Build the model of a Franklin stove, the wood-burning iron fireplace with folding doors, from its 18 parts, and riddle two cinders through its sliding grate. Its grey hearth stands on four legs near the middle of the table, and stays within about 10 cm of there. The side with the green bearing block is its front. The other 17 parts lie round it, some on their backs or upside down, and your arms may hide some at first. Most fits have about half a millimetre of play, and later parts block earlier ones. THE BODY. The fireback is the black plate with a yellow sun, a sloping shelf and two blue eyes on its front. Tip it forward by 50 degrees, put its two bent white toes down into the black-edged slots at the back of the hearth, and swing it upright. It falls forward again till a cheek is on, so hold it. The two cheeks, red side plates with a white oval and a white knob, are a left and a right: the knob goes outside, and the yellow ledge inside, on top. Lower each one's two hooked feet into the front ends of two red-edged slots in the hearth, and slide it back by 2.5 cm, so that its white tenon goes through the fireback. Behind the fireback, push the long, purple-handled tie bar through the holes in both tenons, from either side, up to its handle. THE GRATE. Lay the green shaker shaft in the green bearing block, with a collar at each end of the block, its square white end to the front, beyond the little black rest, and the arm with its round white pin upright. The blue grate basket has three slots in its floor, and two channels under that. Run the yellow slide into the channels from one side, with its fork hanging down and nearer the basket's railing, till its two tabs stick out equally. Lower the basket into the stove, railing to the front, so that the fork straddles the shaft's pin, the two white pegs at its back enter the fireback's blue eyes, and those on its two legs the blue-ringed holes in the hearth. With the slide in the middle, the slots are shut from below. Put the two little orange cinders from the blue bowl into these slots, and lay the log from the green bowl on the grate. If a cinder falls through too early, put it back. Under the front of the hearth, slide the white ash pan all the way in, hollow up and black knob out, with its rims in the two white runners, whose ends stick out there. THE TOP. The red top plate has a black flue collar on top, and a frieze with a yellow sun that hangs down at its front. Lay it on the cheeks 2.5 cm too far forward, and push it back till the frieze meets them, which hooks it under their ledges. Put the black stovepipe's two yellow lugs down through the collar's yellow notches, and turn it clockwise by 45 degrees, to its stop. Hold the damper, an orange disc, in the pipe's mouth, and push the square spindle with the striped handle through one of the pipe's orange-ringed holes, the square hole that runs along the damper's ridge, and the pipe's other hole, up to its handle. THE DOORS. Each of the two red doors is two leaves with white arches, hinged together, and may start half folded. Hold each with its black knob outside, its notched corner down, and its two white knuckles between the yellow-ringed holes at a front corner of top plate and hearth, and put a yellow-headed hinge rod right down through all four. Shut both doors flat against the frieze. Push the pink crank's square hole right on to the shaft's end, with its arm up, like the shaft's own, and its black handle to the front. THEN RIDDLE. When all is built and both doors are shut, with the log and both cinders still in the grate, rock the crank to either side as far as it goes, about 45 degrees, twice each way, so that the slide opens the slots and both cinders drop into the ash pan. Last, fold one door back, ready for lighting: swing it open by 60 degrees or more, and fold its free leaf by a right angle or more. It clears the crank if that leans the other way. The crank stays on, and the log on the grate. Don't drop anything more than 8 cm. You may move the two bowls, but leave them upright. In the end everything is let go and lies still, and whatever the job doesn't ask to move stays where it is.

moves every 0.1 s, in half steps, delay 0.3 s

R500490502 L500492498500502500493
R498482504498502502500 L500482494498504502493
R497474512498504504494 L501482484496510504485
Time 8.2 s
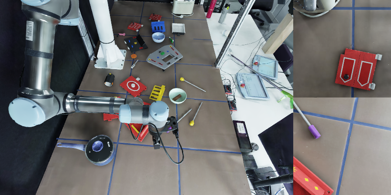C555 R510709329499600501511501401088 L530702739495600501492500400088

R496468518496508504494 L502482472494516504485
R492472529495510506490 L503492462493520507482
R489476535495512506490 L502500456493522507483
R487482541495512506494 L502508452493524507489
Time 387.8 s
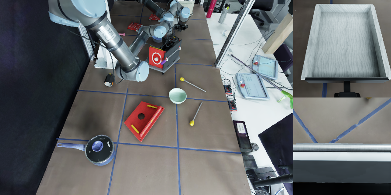C555 R540724525504600499435502424026 L587739635504586550600500491027

R500482500 L479484492506564498490
R500470500 L473484490510566497490
R500460500 L469486489512566497490
R502452500 L465486487514566495490
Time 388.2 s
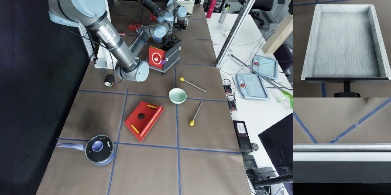C555 R540724525504600499434502425042 L586736635515586549596500471027

R502448500 L461488487516566495490
R502448500 L459488485516564497490
R502446502 L455490486518562497490
R500446502 L455490484516558499490
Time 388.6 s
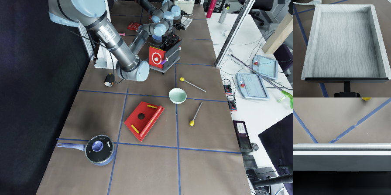C555 R540720525504600499434502425042 L583734635530583547584500446027

R500446502 L453492484516554499490
R500446500 L452492482514550499490
R500446500 L452492482514548499490
R502446500 L452492482514544501490
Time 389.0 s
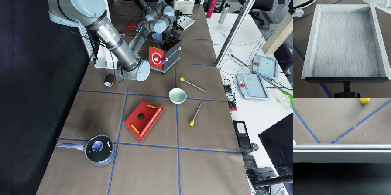C555 R540714525504600499434502425042 L578733633542580543568504426027

R502446500 L452492482512542501490
R498448498 L450492482510540503490
R494448495 L450492482508536503490
R491450493502498500500 L450492482508536503490
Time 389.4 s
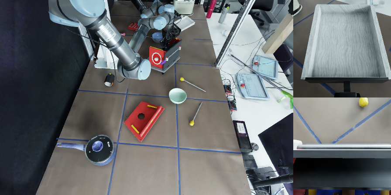C555 R539708525504600499434502425042 L573731632551577538552508415027

R489450493 L450492482508534503490
R485452489 L452492482506532503490
R483454487500496500500 L452492482506530503490
R479456484 L450492480504528504490
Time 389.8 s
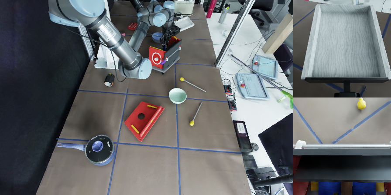C555 R539703525504600499434502425042 L568730630555576534539512409027

R478460482 L450494480504528504490
R474464478500496498500 L450494480502526504490
R472468474 L450494480502526506490
R470472472 L452492480500524506490
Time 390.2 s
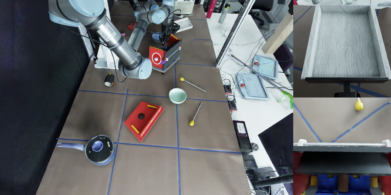C555 R536697523504600499435502424042 L562729628558576528526516405027

R469474470500496500500 L452492480500524506490
R468476473 L450492480500524506490
R468476473 L450492480500522506490
R465478471500496500496 L450494480500522506490
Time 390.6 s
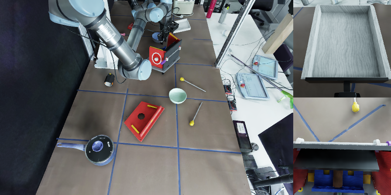C555 R533693521504600500436502423042 L557728626559577524516517403027

R465480469 L450494480499520506490
R465484469 L450494480499520506490
R465486467500496500490 L450494480498518504490
R465486467 L450494480498518504490
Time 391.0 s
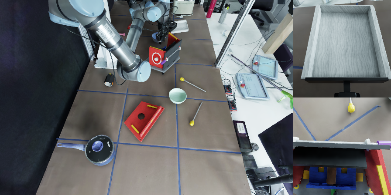C555 R529690517504600500437502422042 L551727624559579518506518402027

R465486467500496500500 L450494480498518504490
R467488465 L452492480498518504490
R469490462500494500500 L450494480499518506490
R471492462 L450494480497516506490
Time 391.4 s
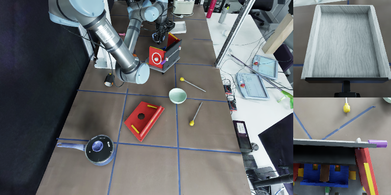C555 R525688513505600500438503422036 L545726622559580513498517402027

R471494460 L450494480497516506490
R471494460500496500500 L450494480497516506490
R471494460500496498500 L450494480496516504490
R470494458 L450494480496516504490
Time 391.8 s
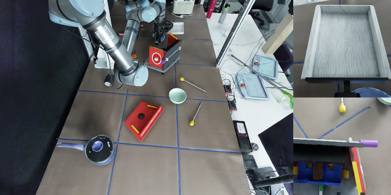C555 R521687509505600500439503421032 L540725620558581508491517402027

R471494460500496498500 L450494480496516504490
R472496458500494500500 L450494480496514504490
R474498458 L450496480496514504490
R476500456 L450496480496514504490
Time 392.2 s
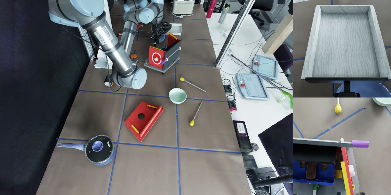C555 R518686505505600500440503420032 L535725618557582504485515402027

R478500456502494500500 L450496480496514504490
R480500453 L450496480496514504490
R482500453 L450496480496514504490
R482498453502496500500 L450498480496514504490
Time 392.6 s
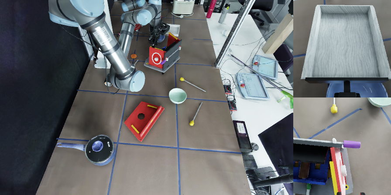C555 R515686500505600500442503419032 L528724616555583499478513403027

R482498455500496500500 L452498480498512504490
R484500453500494500500 L450498480498512504490
R484502453 L450498480498512502490
R486502451 L450500478496512502490
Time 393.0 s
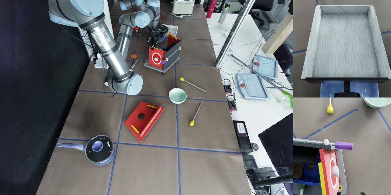C555 R512686494505600501443504418032 L523723614553584495473512404027

R488502451500494498500 L450500478496512502490
R488504451 L450500478496512504490
R490504451502494498500 L450500480496512504490
R490504451 L450502480496512504490
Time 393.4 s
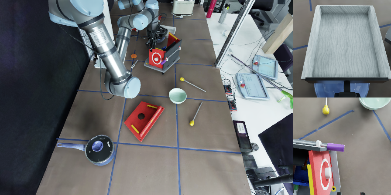C555 R510686489505600501445503417032 L517723612552585492468511406027

R490504453 L452502480496512502490
R492504452502494500500 L452504480496512502490
R492504452 L452504480496512502490
R494504452500494500500 L450506480496510502490
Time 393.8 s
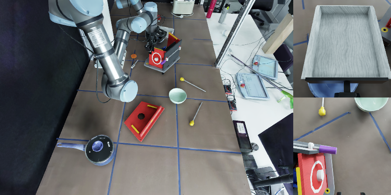C555 R509687483506600501447504415032 L511723609550586488463509407027

R494506450500494500500 L450506480496510502490
R494506450500494498500 L450508480496510502490
R496506450500494498500 L450508480496510502490
R496506450502494498500 L450508480498512502490
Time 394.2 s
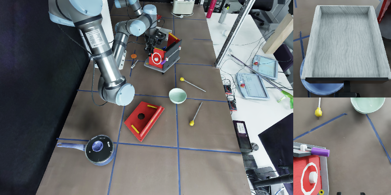C555 R507688477506600502448504414032 L506724607549586485459507409027

R496506452502494500500 L450508480498512502490
R496506452502494500500 L452510480498510502490
R498508452502494500500 L452512482498510502490
R498508452500494500500 L452514482496510502490
